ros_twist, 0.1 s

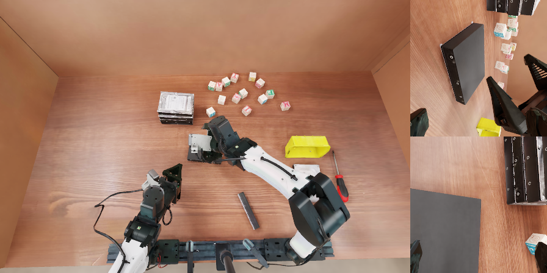R 381 60 103, 42 50 -76, 89 -9 44, 90. L 253 146 107, 80 -38 -46, 45 -12 89, 71. Camera 74 56 881, 38 0 -92, -1 -100 0

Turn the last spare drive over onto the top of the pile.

right_twist: {linear: {x: -0.036, y: -0.057, z: -0.011}, angular: {x: -0.05, y: 0.23, z: -0.05}}
right_gripper: {position: 0.091}
left_twist: {linear: {x: 0.018, y: -0.073, z: -0.002}, angular: {x: 0.00, y: 0.00, z: 0.00}}
left_gripper: {position: 0.070}
